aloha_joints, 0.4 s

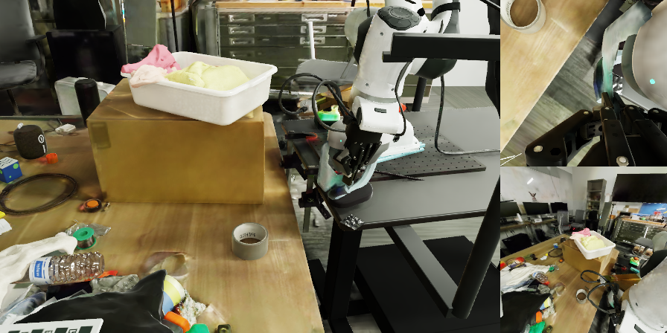R joints 24 -6 40 -150 -5 141 -55, 194 348 218, 6 -16 -98, -85 -53 3, 8. Camera 496 1032 659, -11 -86 -50, -99 13 0
[0.419, -0.107, 0.705, -2.626, -0.088, 2.458, -0.954, 0.09]

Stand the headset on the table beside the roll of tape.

[0.321, 0.041, 0.634, -2.466, -0.215, 2.384, -0.908, 0.00]
